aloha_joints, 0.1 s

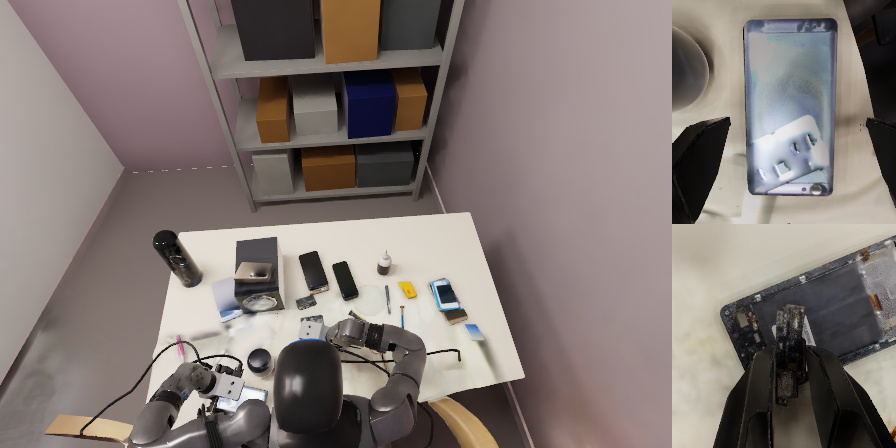R joints -63 -32 59 -12 58 67 2, 234 12 39, 11 43 -90, 96 -27 -1, 16. L joints -99 120 -127 -18 -12 -24 -53, 112 242 72, -12 -35 -93, -96 28 2, 77. Camera -107 -44 1135, 57 -1 -82, -6 -100 -3
[-1.725, 2.094, -2.212, -0.308, -0.213, -0.412, -0.922, 0.95, -1.107, -0.557, 1.029, -0.211, 1.006, 1.167, 0.041, 0.20]

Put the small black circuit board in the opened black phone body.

[-1.725, 2.094, -2.212, -0.308, -0.213, -0.412, -0.922, 0.96, -1.119, -0.539, 1.022, -0.209, 1.012, 1.172, 0.042, 0.00]
